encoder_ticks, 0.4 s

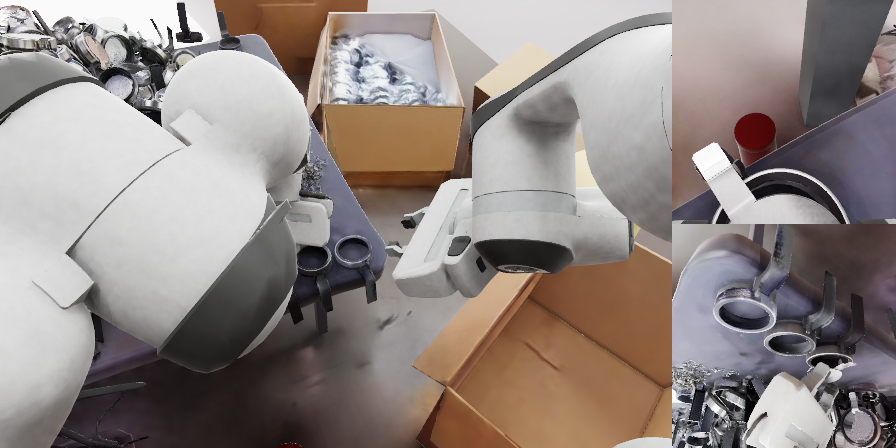R joints -52 -9 69 -153 111 135 84, 421 -116 185, 37 73 -57, -89 46 0, 44. L joints -57 49 42 -102 -35 96 -125, 464 101 57, -61 9 -79, 13 99 1, 56. Camera 32 -32 696, 62 2 -78, 2 -100 -1
1457,1949,2831,303,3307,3581,2999,44,1397,2609,2523,893,1648,3139,621,56

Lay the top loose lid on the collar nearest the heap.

1457,1949,2831,303,3307,3581,2999,45,1426,2599,2516,875,1591,3119,589,51
